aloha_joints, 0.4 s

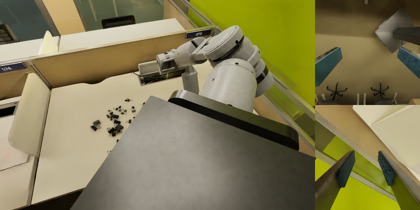R joints -51 56 -60 -81 75 70 -9, -152 -734 144, -63 -69 -37, 72 -32 -62, 39. L joints -142 -67 123 -107 -64 131 -15, 414 411 400, -4 -5 -100, -66 -75 6, 94. Torso joints 425. Base. Head -63 52. Camera 28 -58 861, 29 -53 -80, -89 -45 -2
[-2.486, -1.163, 2.155, -1.874, -1.114, 2.288, -0.269, 1.00, -0.881, 0.975, -1.043, -1.415, 1.313, 1.221, -0.153, 0.41, 0.425, 0.000, 0.000, 0.000, -1.101, 0.906]

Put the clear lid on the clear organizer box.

[-2.486, -1.163, 2.155, -1.874, -1.114, 2.288, -0.269, 1.00, -1.099, 1.310, -1.084, -1.346, 1.272, 1.453, -0.375, 0.40, 0.425, 0.000, 0.000, 0.000, -1.099, 0.906]
